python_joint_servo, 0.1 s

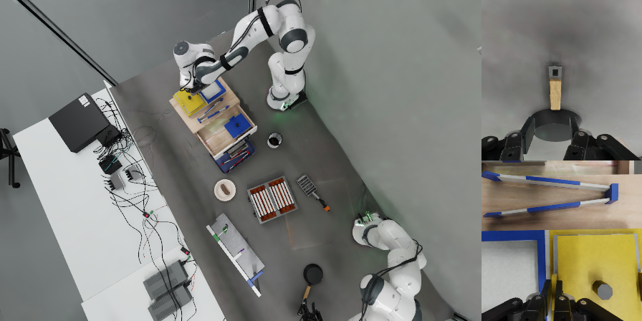R joints 3 -8 -26 -125 -1 118 -117, 475 -711 281, 5 6 -100, 99 13 5, 7. L joints 6 40 16 -90 -19 93 -9, 520 651 84, -45 -35 -82, 62 -78 -1, 42. Camera 563 -58 1479, -8 -15 -99, -86 50 0
right.servo_j([0.054, -0.145, -0.461, -2.182, -0.011, 2.053, -2.044])
right.gripper.move(0.007)
left.servo_j([0.111, 0.691, 0.271, -1.563, -0.335, 1.631, -0.155])
left.gripper.move(0.042)

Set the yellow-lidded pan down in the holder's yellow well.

right.servo_j([0.054, -0.103, -0.498, -2.133, 0.088, 1.990, -2.124])
right.gripper.move(0.000)
